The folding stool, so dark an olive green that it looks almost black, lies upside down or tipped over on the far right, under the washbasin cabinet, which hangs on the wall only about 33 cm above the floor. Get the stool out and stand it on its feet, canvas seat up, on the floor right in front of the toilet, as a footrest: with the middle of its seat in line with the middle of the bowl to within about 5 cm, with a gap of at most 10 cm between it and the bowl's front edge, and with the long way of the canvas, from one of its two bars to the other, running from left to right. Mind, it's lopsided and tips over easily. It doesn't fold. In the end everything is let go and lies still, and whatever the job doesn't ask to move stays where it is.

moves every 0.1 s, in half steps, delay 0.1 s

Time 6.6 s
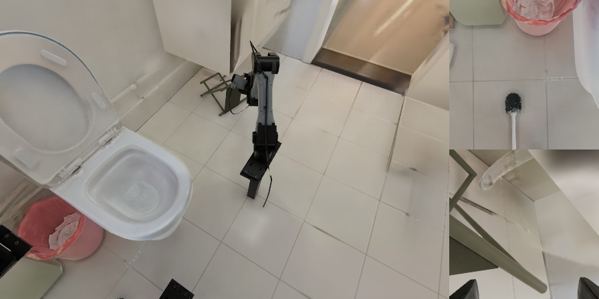C557 R525715502469525591533413536053 L390624257460589522553503585098

R507522534524470475500
R516530533524470473500
R518534534525468472500
R510526530523470477500
R514534524521472476500
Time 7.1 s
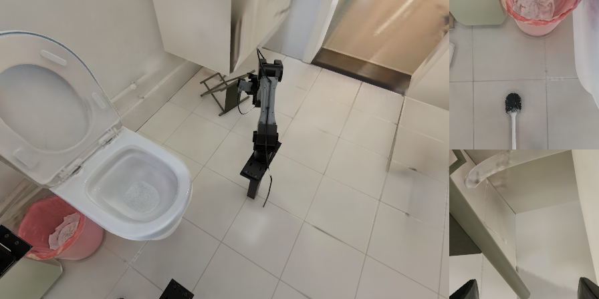C557 R533722511461516591516404523053 L390624257460589522553503585098

R508534518519472477500
R505532524519472479500
R501530513512476482500
R494530511507480486500
R488526513504482490500
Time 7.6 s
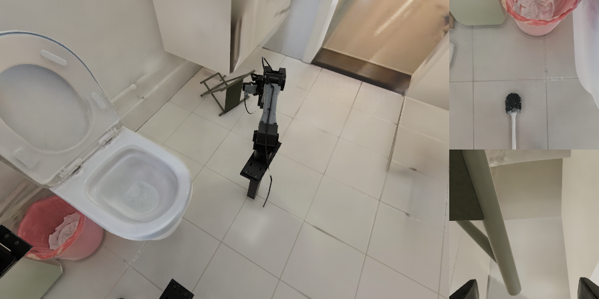C557 R537726515454510588503401513053 L390624257460589522553503585098

R485522517505484491500
R486524512501486493500
R489524511501486493500
R489526511500486494500
R491524510500488494500
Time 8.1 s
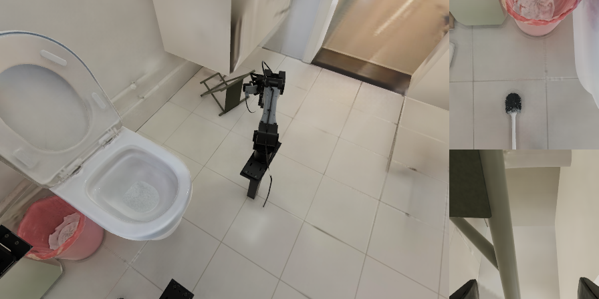C557 R537728519451507587498400507053 L390624257460589522553503585098

R492524508500490494500
R493520503498490494500
R491518499497490497500
R490514497495492498500
R492512497497492499500
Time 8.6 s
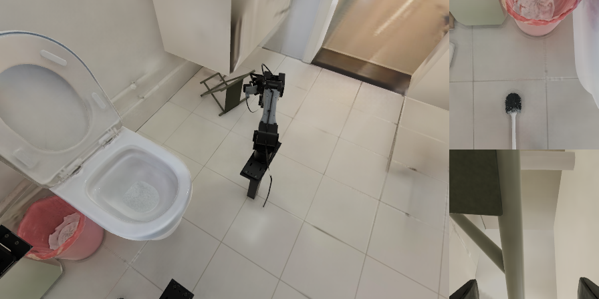C557 R537730520449507586496400506053 L390624257460589522553503585098

R490512497497492499500
R490512497497492499500
R493510499497494499500
R495508498
R497504499
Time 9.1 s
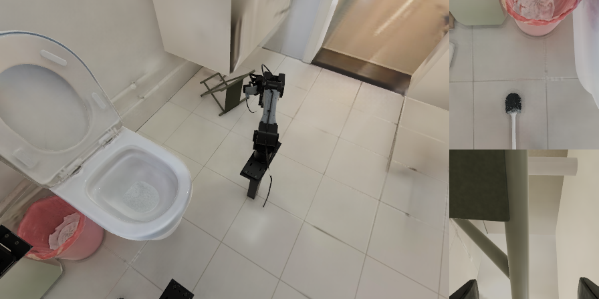C557 R536731520447509584495400507053 L390624257460589522553503585098

hold
hold
hold
R489502520
R478504537
R471506546
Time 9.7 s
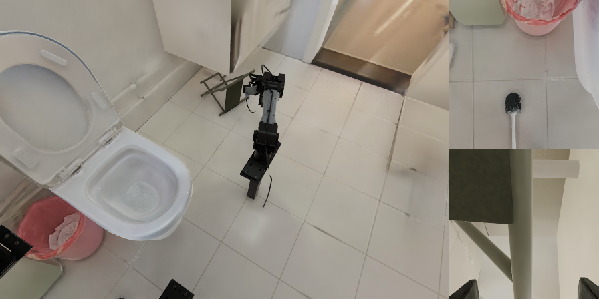C557 R536731522446508584495400506053 L390624257460589522553503585098

R473508535
R466512529494500502500
R469514524493502503500
R475512523494502502500
R478510520494502502500
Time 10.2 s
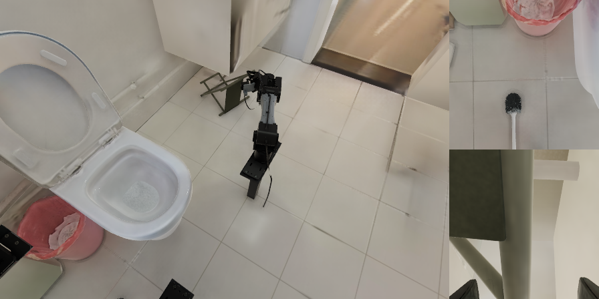C557 R532732528446507584494400505053 L390624257460589522553503585098

R480506519
R480506519
R480506519
R477506518
R481506512494502502500
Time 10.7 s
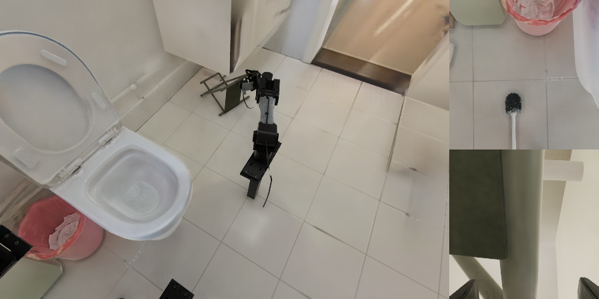C557 R531732532446508584494400505053 L390624257460589522553503585098

R483504507494502502500
R486502503
R486500503
R486498503
R486498503
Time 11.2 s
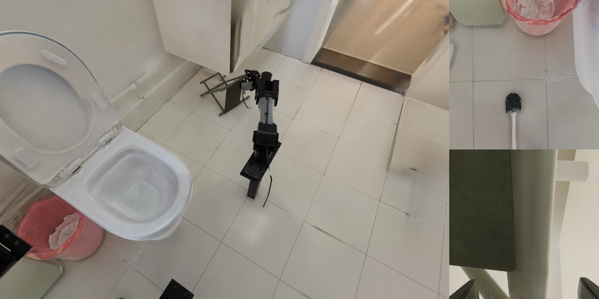C557 R530733532446509584494400507053 L390624257460589522553503585098

R488498503
R493498503
hold
R503498501
R504496500
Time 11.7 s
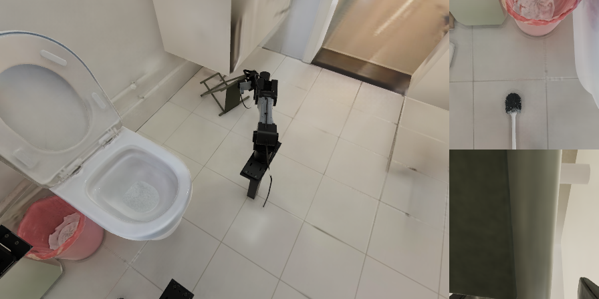C557 R528733533446509584495400508053 L390624257460589522553503585098

R503496501
R503496501
R503494501
R503494501
R503494501
R503494501
R501494502502500499460
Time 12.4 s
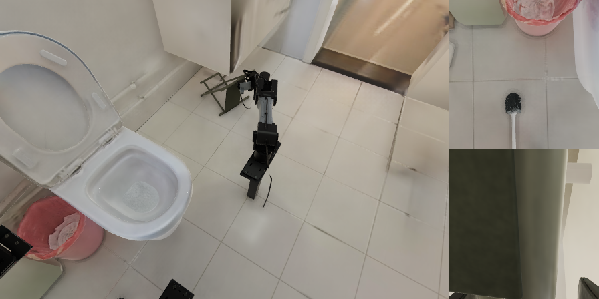C557 R528734532446510584495400508053 L390624257460589522553503585098

R501494502502500499460
R501492502502500499466
R501498502500500500486
R501498502500500500489
R501498502500500500492
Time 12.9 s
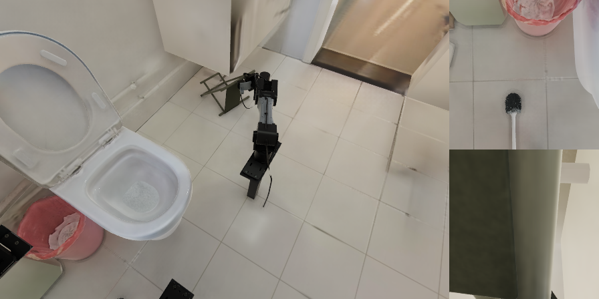C557 R528733532446509584495400507008 L390624257460589522553503585098

R501498502500500500493
R501498502500500500493
R501484502
R501468502
R503468475498502501493
R504468453
R504466431499502507493
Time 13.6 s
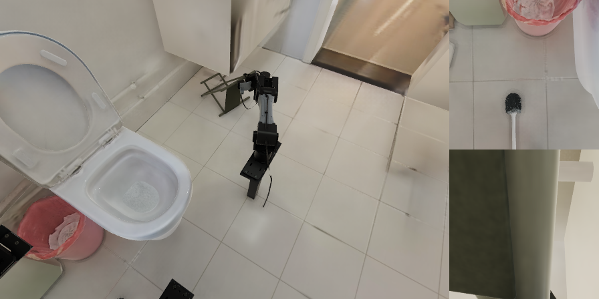C557 R529733528448513585493401512008 L390624257460589522553503585098

R501464424501502513493
R503462445501500513493
R505456444494502522493
R505450439486502529493
R505450450487502531493
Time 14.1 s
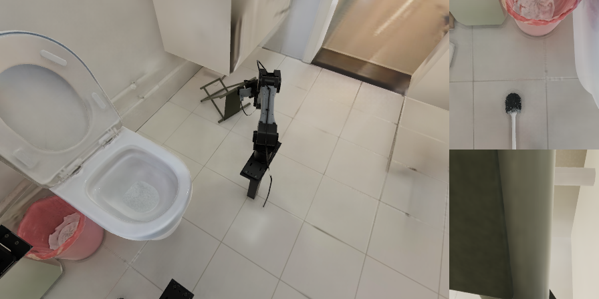C557 R529733513451518585494402517008 L390624257460589522553503585098

R503450449483502537493
R498452442480502541493
R495454452484500539493
R494458448483500542493
R492460443481500544493
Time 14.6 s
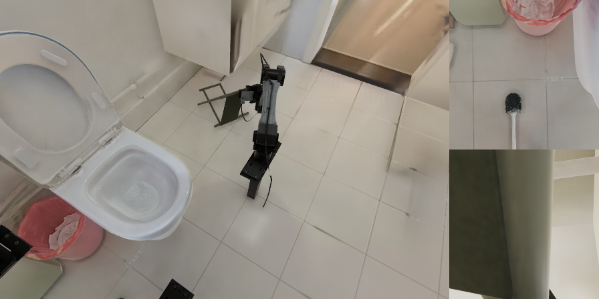C557 R531731501453523585506405529008 L390624257460589522553503585098

R493466425475502549493
R492472423472500553493
R491480430473498554493
R488486434473496554493
R487496436471494555493
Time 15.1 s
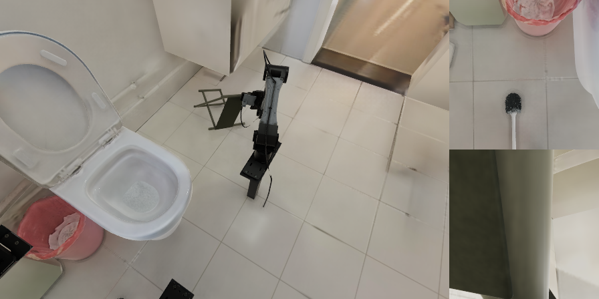C557 R533731487455528585525413543008 L390624257460589522553503585098

R485504437468492559493
R481514439466490559493
R479522439464488560493
R476532441464484560493
R475540439464484560493
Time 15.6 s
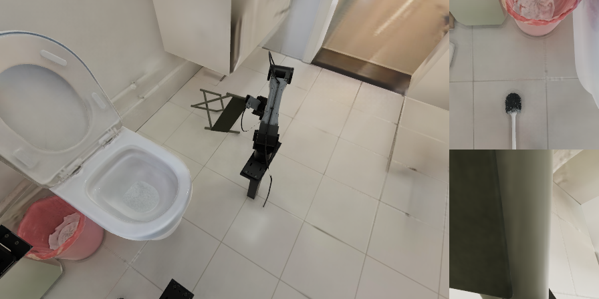C557 R536735478452533582544429555008 L390624257460589522553503585098

R473548435462482561493
R472556432460482562493
R469564424459482562493
R463572416456482561493
R458580407456482561493
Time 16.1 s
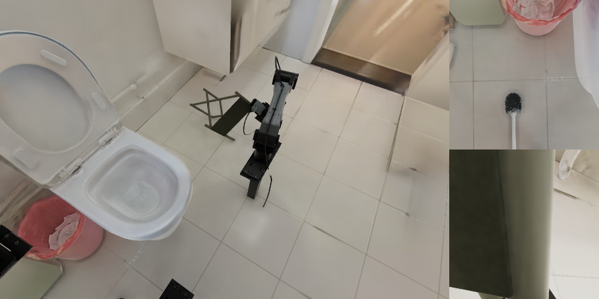C557 R540744473446534577559450563008 L390624257460589522553503585098

R456584403455482559493
R455586402457484559493
R453586401456484557493
R452566414465484547493
R452562416468484543493
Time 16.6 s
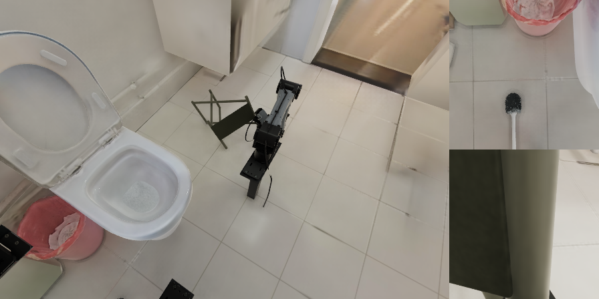C557 R540759462439535571569480570008 L390624257460589522553503585098

R457558421474486541493
R458554424476488540493
R458552431480488534493
R459546443487488527493
R463540452491488521493
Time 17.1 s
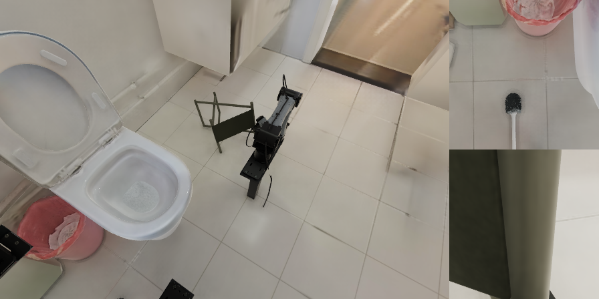C557 R539769456434534567571497571008 L390624257460589522553503585098

R463536457492488518493
R466530460495488515493
R469528461496488512493
R469530461497490510493
R471530460499490509493
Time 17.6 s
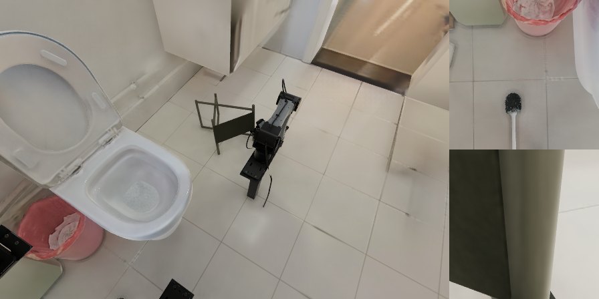C557 R538773455431532565570503572008 L390624257460589522553503585098

R471532460499490507493
R471528462500490506493
R472520464502490504493
R475518465501492502493
R474518463501492502493
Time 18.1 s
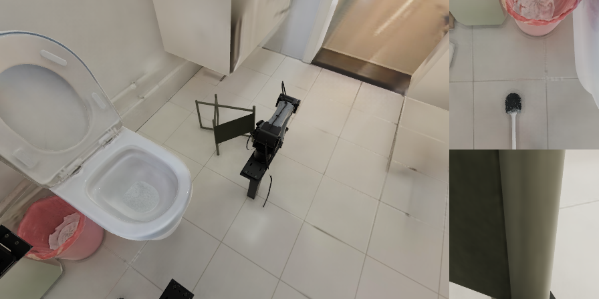C557 R538775455430531565569505572008 L390624257460589522553503585098

R474518463501492502493
R475518465501492502493
R476516467501492502493
R479514470503492501493
R482514473
R486516477
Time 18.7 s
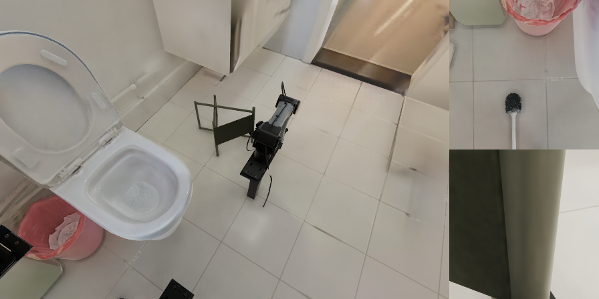C557 R536775453428528563567505574008 L390624257460589522553503585098

R488516481
R491516482
R491516484
R492516486
R495514487
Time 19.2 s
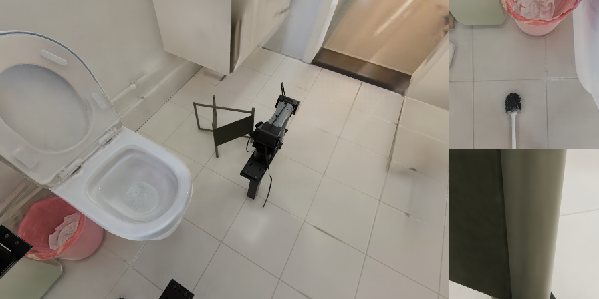C557 R535775452427527563566504575008 L390624257460589522553503585098

R495514487
R495514487
R495514487
R495514489
R495514489495502498493
R495514489495502498493
R495514489495502498493
R495514489495502498493
R495514489495502498493
R495514489495502498493
R495514489495502498493
R495514489495502498493
R495514489495502498493
R496514491495502498540
R495514489495502498540
R497512493493502499533
R507494512496504500507
